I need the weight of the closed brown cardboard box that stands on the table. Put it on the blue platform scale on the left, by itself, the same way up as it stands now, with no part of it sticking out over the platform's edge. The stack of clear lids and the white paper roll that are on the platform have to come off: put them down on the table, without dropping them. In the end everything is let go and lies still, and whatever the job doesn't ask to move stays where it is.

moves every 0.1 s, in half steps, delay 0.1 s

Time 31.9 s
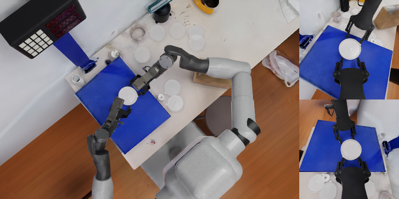C583 R485852306442571461433485572056e602814320 L474853289529572563591500458055e456830171

R502500479496494499500 L513488506
R501500481 L513488506
R501500481 L513488506
R501500481 L513488506
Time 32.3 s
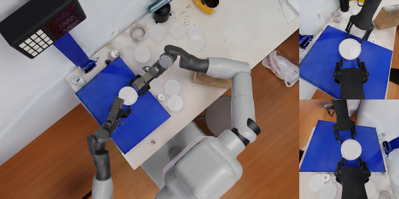C583 R485852306442571460432485572056e602814320 L474853289530572563591500458055e456830172

R501500481 L513488506
R504494483 L511482505
R505486486 L511474505
R509482501 L515470520
R513480516 L520470535
R522486542497500501500 L527476560503504499500
R527492557e519472508 L533482576e495492579
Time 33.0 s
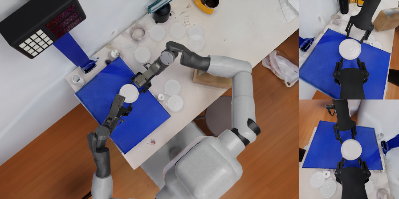C583 R488848309443570457430486570056e603811321 L477849295531571564590500457055e456830179

R532506592501506498500e520470509 L537500588500504500500
R537518602502506497500 L538512596
R541524603501506498500 L542516601500506500500
R544524602 L543516600
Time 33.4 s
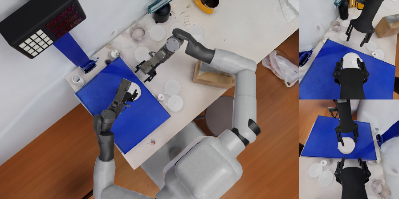C583 R494850327441570459432485572056e606808322 L484851313532571563589500455055e458829196

R553522592499506497500 L551516588
R560520582499508497500 L564516577500504500500
R575520563500506500500e542476499 L580516557501506498500
R587522547e554474496 L588518545
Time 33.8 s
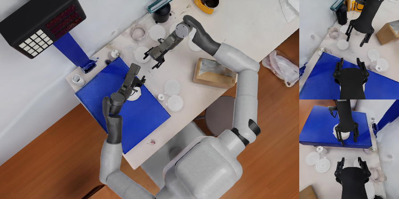C583 R506853342440569460434485574056e610806322 L494854329533571563588501453055e465829210

R601526537501506496500 L601520533498504499500
R605524528499506497500 L610522524498506499500e547512537
R605528520 L609522521499506497500e546512532
R600528520 L603528519
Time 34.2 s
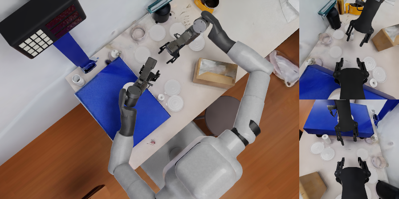C583 R526858348439570462436485575056e622802319 L514857335534571562587501451055e474832218

R584538516498504499500 L589538515498504499500
R569548516 L575548510
R545564509 L546562507
R527576506e496506499 L530572501e508508496
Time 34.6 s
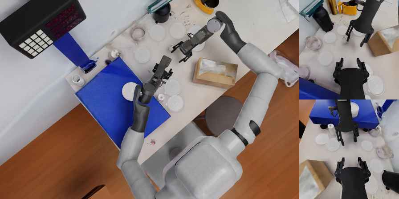C583 R539866351438569463437485576056e627802317 L527866338536570562586501450055e482834221

R514578500e486510503 L514576497e497504493
R509572501 L501574496
R504556501 L499556497
R506546499 L501546496
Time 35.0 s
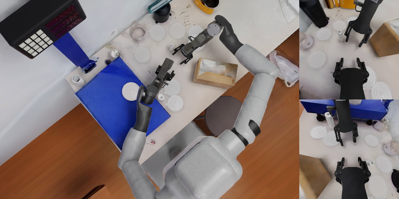C583 R540879351439569462437485576056e625804317 L529879338536571561586500450055e483836221

R504528501 L502526497
R506518499 L504516498
R504510501 L506506499e493494503
R504508501 L506504499e492494502
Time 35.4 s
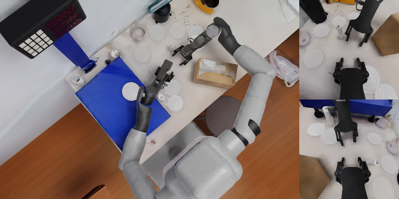C583 R540882351439570463437486576056e623806318 L529883338536571561586499450055e483836220

R504506501
R506504499
R506504499
R503504499
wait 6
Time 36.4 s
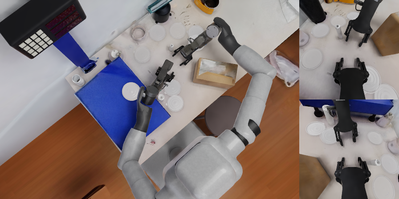C583 R541883351439570462437486576056e624806317 L529883338536571561586500450055e482835220

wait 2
R500490500501502498500 L493492495500502500500
R500480500 L485484490
R500454500502504501500 L470462477500506500500
R497432501501506503500 L458444466501508498500
R486416495501508503500 L436424459503508499500
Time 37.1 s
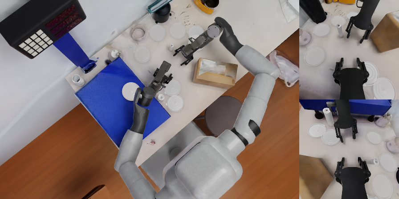C583 R541876351439571465440487579056e628802316 L524877333538571559584499446055e475833217

R477412484501508503500 L427412450502510501500
R458424466502508504500 L421404449503510502500e414448459
R447440454502508501500 L421404449503510502500
R433458435501508503500 L417414444501512503500
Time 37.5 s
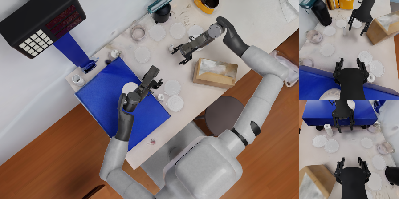C583 R535863346437571470446487583056e633797315 L509860322543571556580499440055e461825208

R425464429501508503500 L416418443502510501500
R423472421499506502500 L408432440503510502500
R420470422501506503500 L404446435502510501500
R419470423501508503500 L397464430501510503500
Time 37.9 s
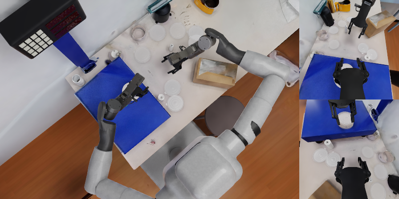C583 R520859333434571475453487587056e633797315 L492847310548570553575499434055e449814197

R421468424501508503500 L395474426501510503500
R422470423501506503500 L404494432499508502500
R422468423501506503500 L411508439499508502500
R432472432501506503500 L437526454500508500500
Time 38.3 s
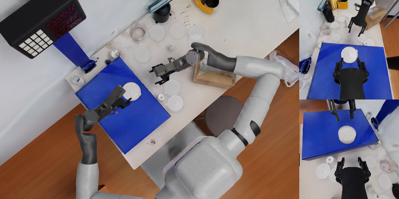C583 R505854319433571480460487591056e628800317 L473844296551570549569500428055e443807185

R442474443501504503500e458534508 L451536469500506500500
R461482461500504500500e468530505 L478538483
R473486472 L494536491
R487490487 L502520497
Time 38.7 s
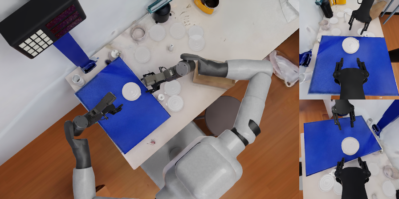C583 R496852311432571483463487592056e621805319 L467850292552570548567501426055e443807181

R495492494 L502510497e498492503
R498494499 Le498490503
R498494499
R498494499
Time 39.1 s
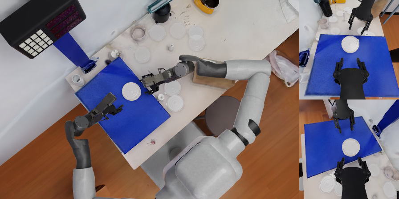C583 R496851310432571483463487592056e620806319 L467851292552570548568500426055e443806180

R498494499
R498494499
R498494499
hold
hold
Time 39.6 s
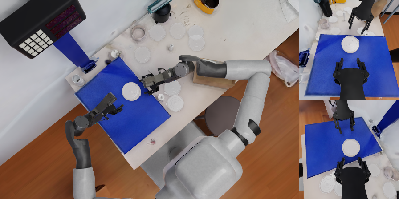C583 R496851310432571482462487592056e620806319 L467851292552570548567500426055e443806180

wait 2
R498504503500494500500 L504504501500496500500
R495508507500488500500 L509508501500490500500
R490520515500476500500 L520516499498476499500
R486528520500466500500 L528522498498464499500
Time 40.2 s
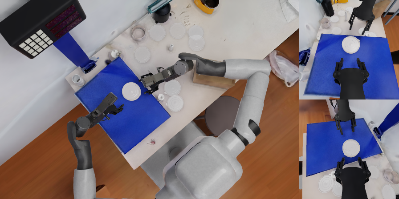C583 R494851310433570475453486587056e617805320 L468852293547571553574501433055e443808178

R486532524501464498500 L538526494498464499500
R484532523501464498500 L541526494499464497500
R480528511501474498500 L535522502499474497500
R481526504499486497500 L530522509499486497500
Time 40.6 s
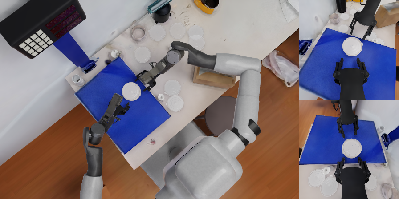C583 R491857313441570460433486573056e608806322 L474857293532571563589501454055e446814172

R482518490498492499500 L525514520
R485514487 L523510520
R490506486 L513502516
R495502479 L510496514
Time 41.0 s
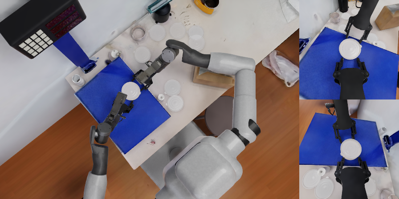C583 R488858313442571460432485572056e604807323 L477859296531571563590500456055e447818174

R496484478 L509476511
R497466476 L509460508
R496462478 L508454510
R499466477 L510458510
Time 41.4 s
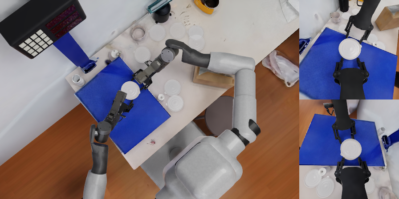C583 R488854314442571461433485573056e604806323 L476855296530572563590499457055e447817175

R500482476 L512472508
R499490477 L510482510e495490507
R500496476 L512488508e497492505
R500498476 L510488507
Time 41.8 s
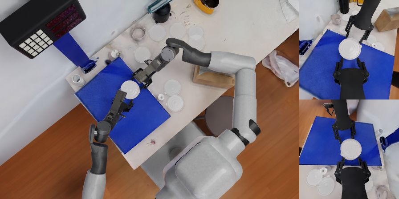C583 R488852314442571461433485572056e604805323 L476853296530572563590499457055e446816176

R498498474 L510488507
R497498476 L510488507
R499498477 L510488507
R499498477 L510488507
R499498477 L510488510
R499498477 L510488510
R499498477 L512488508
R499498477 L512488508
R499498477 L510488507
R502496479 L514486512
R505494482 L517484514
R518492491497498501500 L530482523503504499500
R528492498 L539482531503506499500
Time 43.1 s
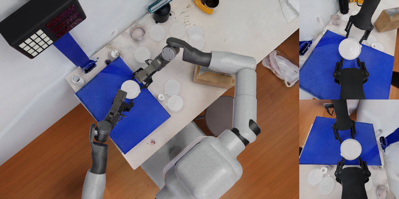C583 R489851315442571461433485573056e606804323 L478853297530572562590500457055e447816178

R544496510497500501500 L554486544504508498500
R555500518 L566490552504508498500
R567506526496500499500 L579496558504508498500
R573510531 L584498562504508498500e519508576
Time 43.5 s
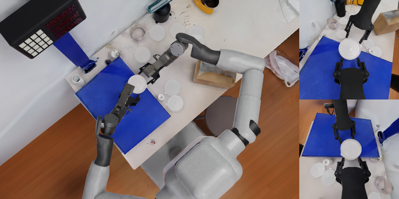C583 R500851323440571463435485575056e614802322 L488853306532572561589500454055e449818189

R577516533496500499500 L589502565504506498500e522506578
R575516536 L586502569504506498500
R576520537496500499500 L588504567504506498500
R575520536 L588504567504506498500
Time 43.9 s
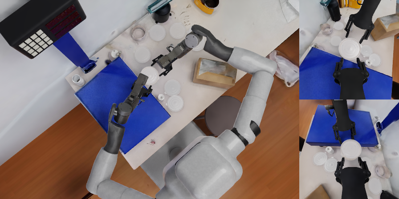C583 R515853334439571465437484576056e624799319 L503856317534572560587500451055e454821203

R576524537 L589506565504504498500
R576524537496498499500 L588506567
R573528535 L587508564504504498500e549498570
R570532533 L584512562e547492566
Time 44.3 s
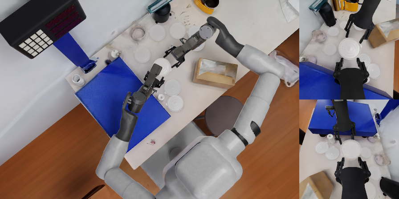C583 R531857345439571465438484577056e629798317 L518860329535572560587499450055e463823216

R555542525 L568522553
R545554516496498499500 L557530544
R528570502 L541546528
R514580493 L528556519
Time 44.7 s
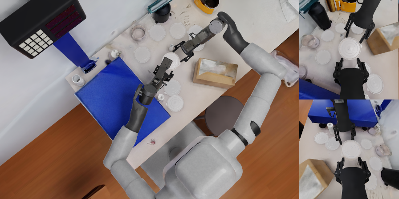C583 R540865352438570466439484577056e630799316 L528868336535572560586500449056e470823223

R506582485495498497500 L519558511
R502578482495496497500 L516556508
R501564481497496498500 L515542506
R499552480 L514528505
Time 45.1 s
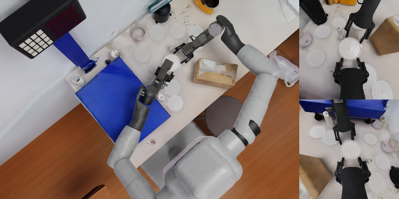C583 R541878353438571466439485578056e627803317 L528881337535572560586500449055e473826223

R501534481 L514510507
R501524481497496498500 L514502507
R497518479497494498500e491496506 L514500505
R497514476496494499500e491496506 L512498503e499494504
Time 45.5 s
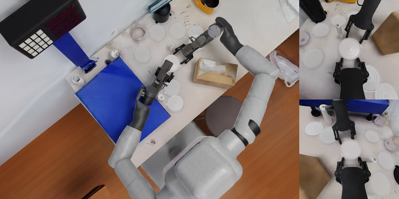C583 R541882353438571467440484579057e626804317 L528883337535571561586500449056e474827223

R497510476496494499500 L512498503e499494504
R495508475496494499500 L511498502
R495508475496492499500 L511498502
R495508475496492499500 L511498502
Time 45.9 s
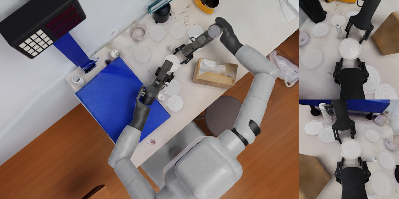C583 R542882353438571467440485578057e625804317 L529883337535571561586500449056e474826224

R495508475496494499500 L511498502
R495508475496494499500 L511498502
R495508475496494499500 L511498502
R495508475496494499500 L511498502
R495508475496494499500 L511498502
R495508475496494499500 L511498502
R495508475496494499500 L511498502
R497508476496494499500 L509498501
R497508479496494499500 L508498498
R505506486496494499500 L501496491
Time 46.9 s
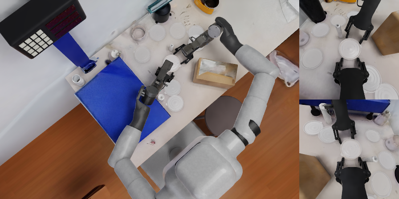C583 R542882353438571466440485578057e625804318 L529883337535571561586500449056e473826223

R509504494497494501500 L497494483
R513486506 L490480479501502498500
R516466518 L485468475503504499500
R513430523 L489442480508508498500
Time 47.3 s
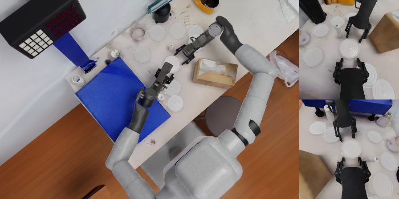C583 R544879353439570463437486577056e626802318 L527879333537570561585501447055e470825220

R508406520 L497420486511512498500
R502392508500504507500 L519414486516516498500
R500392500498506511500 L537418484519520496500
R503412492494512520500 L567438473525526495500
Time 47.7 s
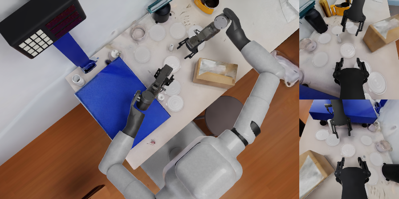C583 R545859356436568464440485579056e631797316 L531863330545562564579505439055e464823217

R501426488493518529500 L582458469528530498500
R512454482490522532500 L599476458527532496500
R512464479490524537500 L601480455527532496500
R513478477489522531500 L589486459522528496500
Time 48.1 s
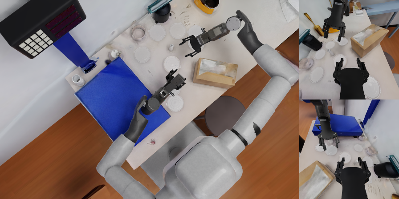C583 R545845354415546473459476588056e641791310 L548855324560547564564519426055e463823215

R512486479488518525500 L577488465519524496500e514520497
R508492484492512516500 L555492477514516497500e516518498
R508500488496508509500 L540494484508510496500
R503502492 L519498494502506497500
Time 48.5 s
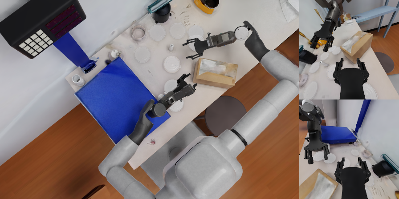C583 R546841352407532480472476593056e646787306 L559853319568540562556527421055e464825215

R503506495 L511500495
R502506497
R502504497
R502504497
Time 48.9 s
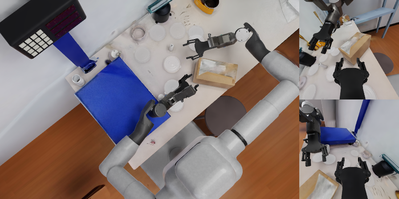C583 R546842351407531480472476593056e647787305 L560853319570539560555526420055e465826215

R501504498
R501506498
R503506499
R503506499
R501506498
R501506498
R501506498
R501504498
R503504499e501504498
R503504499e502512497
R501504498e503522495
R502506497e507538490
R502508497e512562479
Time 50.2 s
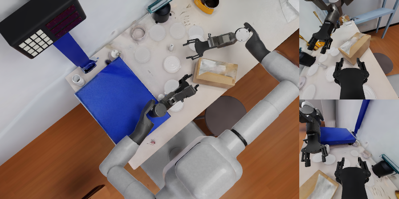C583 R546842351407532480472476593056e647790304 L560853319570539560555526420055e465826215

R504506498e513582470
R511502502e511594462
R514498507e507594461
R510496510e495582468
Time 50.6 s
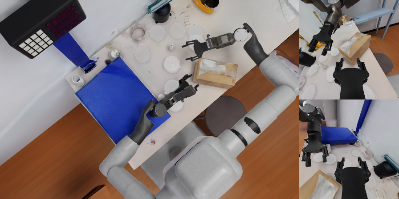C583 R546843351408533479471477593056e648803300 L560853319570539560555526420055e465826215

R502494504e487572477
R501496503e480568479
R498494503e474566482
R498494503e471560485
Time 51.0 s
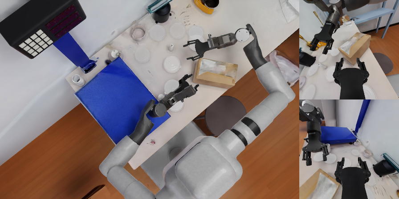C583 R547843351408533480471477593056e645816295 L560853319570539560555526420055e465826215

R498494503
R499496502
hold
hold
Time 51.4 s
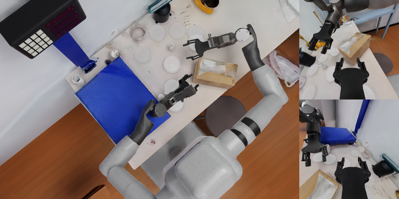C583 R546842351407531480472476593056e643822294 L560853319570539560555526420055e465826215

hold
hold
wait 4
R511500495
R522500493501504498500
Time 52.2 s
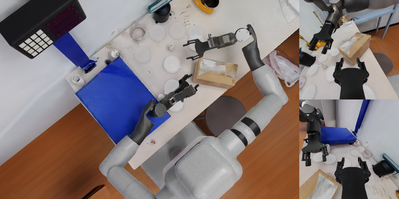C583 R547842351407532480472477593056e645821292 L560853319570539560555526420055e465826215

R547498484506510499500e553464461
R570498475508512498500e565460440
R598504463509514494500
R612500460509520497500
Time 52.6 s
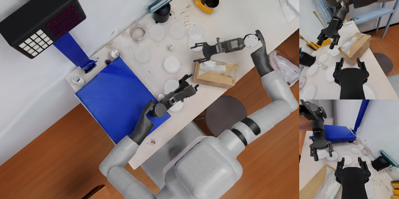C583 R560842346407534489479472594056e653817280 L560853319570539560555526420055e465826215

R622498460511522498500e544490375
R621496461514522497500e538474381
R622500460512522496500
R623500458512522496500
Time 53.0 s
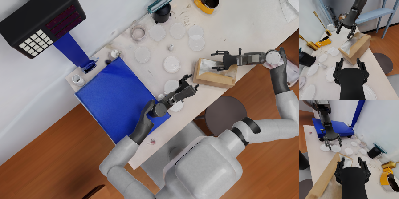C583 R584842338407536506492465593056e660815257 L560853319570539560555526420055e465826215

R622498460512522496500e509464397
R621496461512522496500e509450409
R610512463511520495500
R602524468509522497500
